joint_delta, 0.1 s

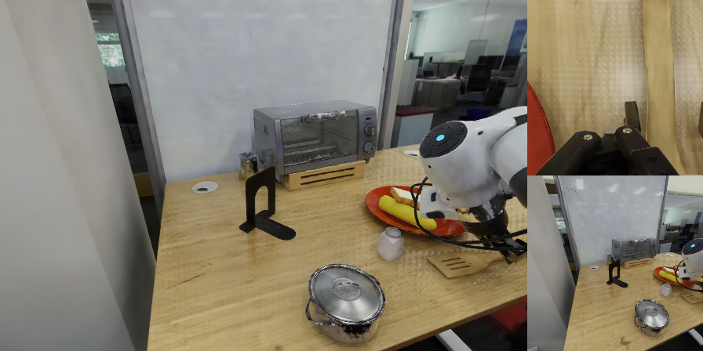R joints -12 2 8 -156 -44 127 -23, 281 -130 26, -36 -54 -77, -83 56 -1, 45. Camera 311 525 414, 66 -62 -42, -70 -72 -3

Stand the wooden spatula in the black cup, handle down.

R496521496509494505507499
